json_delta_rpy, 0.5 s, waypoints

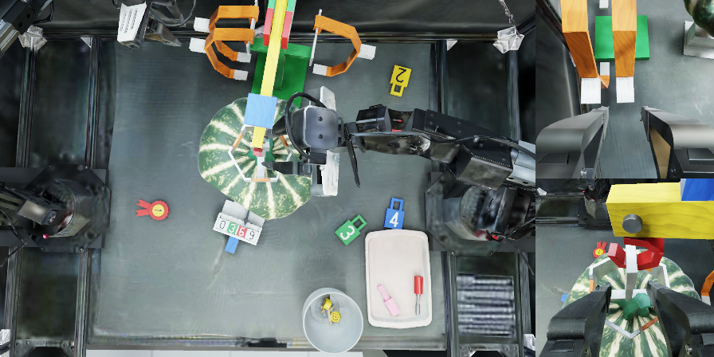R 93 -2 311, -2 86 -50, 100 2 -1, 35. L 345 178 192, -11 -52 -84, -98 20 1, 32. Camera 0 -2 853, 9 0 -100, 1 -100 0

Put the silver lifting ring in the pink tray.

{"right": {"position": {"x": 0.8, "y": 11.1, "z": 11.9}, "rotation": {"roll": 2.7, "pitch": 0.1, "yaw": -0.5}, "grip": 0.58}, "left": {"rotation": {"roll": 0.0, "pitch": -0.1, "yaw": 0.0}, "grip": 0.52}}
